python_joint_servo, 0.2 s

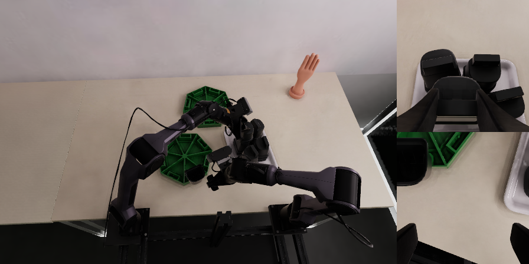R joints 70 84 -52 -10 54 49, 129 -55 151, 25 10 -96, 42 -91 1, 94. L joints -48 118 -102 -34 43 53, 323 -145 202, 13 -71 -70, -99 -17 -2, 39. Camera -178 41 1010, 50 0 -86, -1 -100 -1
right.servo_j([1.230, 1.472, -0.909, -0.180, 0.947, 0.861])
right.gripper.move(0.094)
left.servo_j([-0.839, 2.063, -1.776, -0.599, 0.757, 0.929])
left.gripper.move(0.039)

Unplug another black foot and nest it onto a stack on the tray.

left.servo_j([-0.831, 2.092, -1.695, -0.679, 0.687, 1.027])
left.gripper.move(0.027)
